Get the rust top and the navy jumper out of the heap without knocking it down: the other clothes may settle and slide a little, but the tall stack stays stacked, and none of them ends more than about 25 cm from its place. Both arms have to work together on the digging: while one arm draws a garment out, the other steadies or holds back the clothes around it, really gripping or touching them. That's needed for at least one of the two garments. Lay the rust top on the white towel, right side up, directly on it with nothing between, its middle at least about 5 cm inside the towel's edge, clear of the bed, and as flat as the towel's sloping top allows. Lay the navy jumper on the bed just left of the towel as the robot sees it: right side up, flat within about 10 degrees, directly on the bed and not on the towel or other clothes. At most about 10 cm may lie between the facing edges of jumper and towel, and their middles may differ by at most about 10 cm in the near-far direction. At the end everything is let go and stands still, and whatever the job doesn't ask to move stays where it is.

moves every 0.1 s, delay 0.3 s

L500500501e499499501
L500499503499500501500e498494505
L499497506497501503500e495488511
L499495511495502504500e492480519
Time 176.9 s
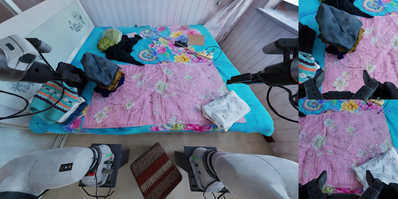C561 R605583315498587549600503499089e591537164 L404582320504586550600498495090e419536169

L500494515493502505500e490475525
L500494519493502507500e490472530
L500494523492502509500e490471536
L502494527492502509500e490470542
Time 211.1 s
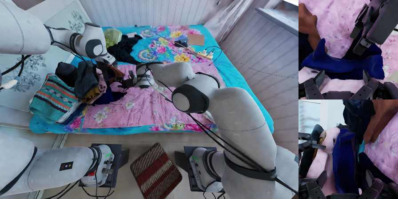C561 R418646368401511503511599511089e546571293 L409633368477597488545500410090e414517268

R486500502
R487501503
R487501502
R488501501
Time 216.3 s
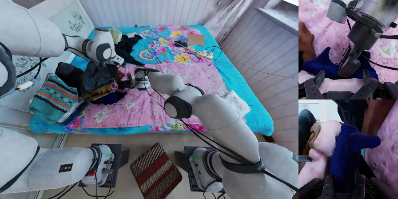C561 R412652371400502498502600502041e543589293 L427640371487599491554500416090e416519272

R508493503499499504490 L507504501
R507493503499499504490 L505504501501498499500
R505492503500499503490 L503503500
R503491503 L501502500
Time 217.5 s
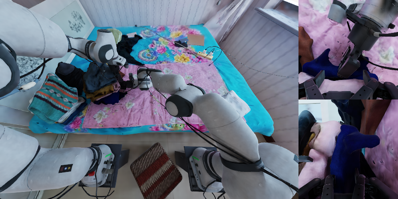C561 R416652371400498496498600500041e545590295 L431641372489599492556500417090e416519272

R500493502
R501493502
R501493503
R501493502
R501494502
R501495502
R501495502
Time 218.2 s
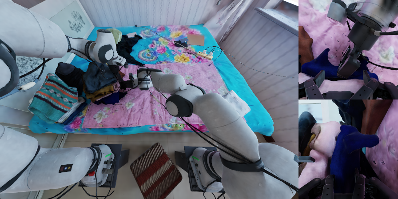C561 R415652371400498496498600500041e545590295 L430641372489599492556500417090e416519272

R501495502
R501495502
R501495502
R501496502
R501496502
R501496501
R501497501
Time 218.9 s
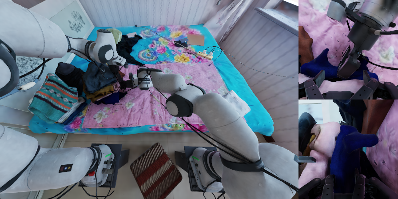C561 R416651371400498496498600500041e545590295 L430641372489599492556500417090e416519272

R501497501
R500497501
R500497501
R501497501
R501497501
R501497501
R501497501
R501497501
R500498501
R500498501
R500498501
R500498501
R500498501
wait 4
R500500500500500499514 L500499500
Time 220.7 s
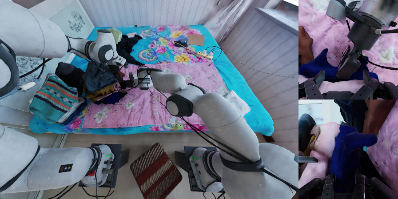C561 R416651371400497496497600500041e545590295 L430641372488599492556500417090e416519272

R499500500 L499498500
R498500500500500496513 L497496500
R497503499500500493506 L497493501
R495511495500500489507 L500490502
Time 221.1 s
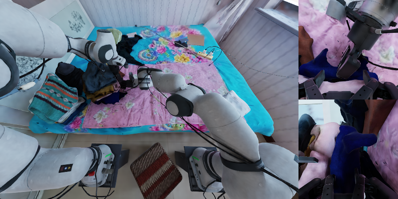C561 R416650372400497496497600500047e545589295 L430641372488599492556500417090e416519272

R495513494501500489509 L500490501
R495513494501500492507 L501494501
R496513494501499493508 L501494502
R496515494500499492508 L502493501
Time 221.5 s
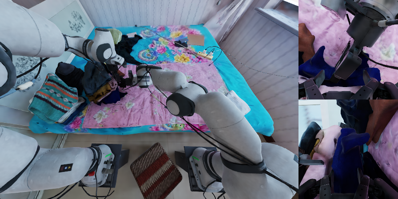C561 R415647373400503497504600499062e545586294 L427639371487599492556500417090e416519271

R495513494501499491506 L501492501
R496511495501500491505 L501493501
R496513495501500491505 L501494501
R498515495501500493500 L502494501
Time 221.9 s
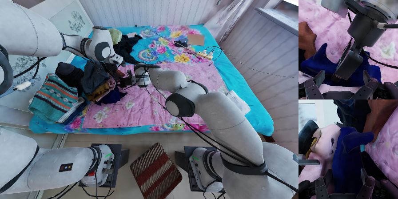C561 R414647373400509496509600499070e543584293 L425637371487599492556500417090e416518271

R498514495501499494500 L504495501
R499514495501500495500 L505496502
R498513495501500496500 L505498502
R498512495501500497500 L505498502
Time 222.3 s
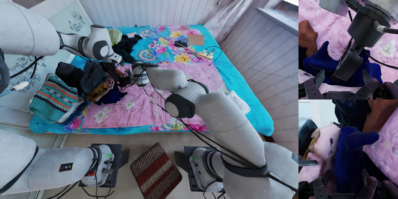C561 R413647373401514496514599498075e542582293 L424636371487599492556500417090e415518270

R498512495501500497500 L505498501
R499512495502500497500 L505498502
R499512496502500496500 L505498502
R499513496501500496500 L505498502
R499512496501500496500 L505498502
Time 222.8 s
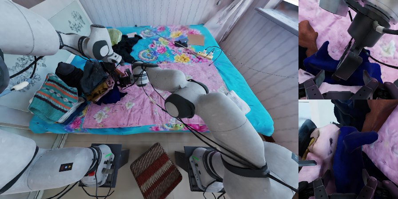C561 R413647373401514496514599499075e542582292 L424636371487599492556500417090e415518270

R499512496501500496500 L505498502
R499513496501500496500 L504498501
R499513496501500496500 L503499500
R499513496502500496500
